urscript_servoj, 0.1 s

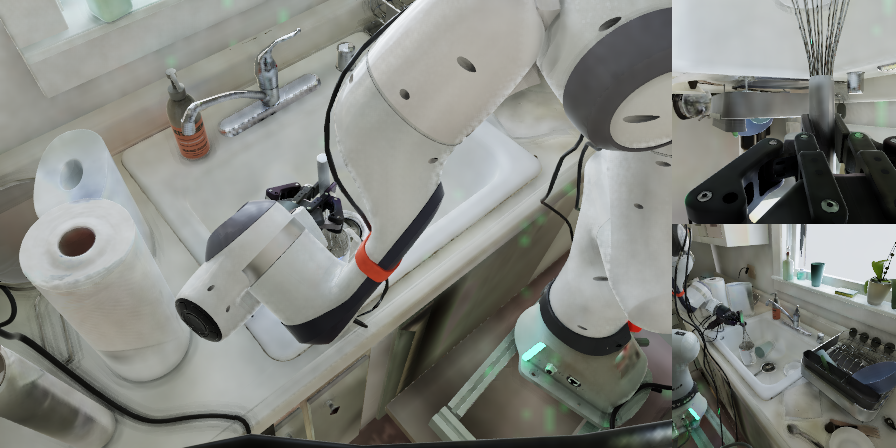R joints 47 15 8 -129 -55 88 152, 393 181 109, 38 -85 -35, 91 40 0, 19. Camera -37 519 796, 44 -37 -82, -64 -77 0
servoj([0.8266, 0.2642, 0.1326, -2.2507, -0.9663, 1.5402, 2.6579])
rq_move(200)

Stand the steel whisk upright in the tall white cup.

servoj([0.8254, 0.3303, 0.1256, -2.2389, -0.9682, 1.5870, 2.6983])
rq_move(254)
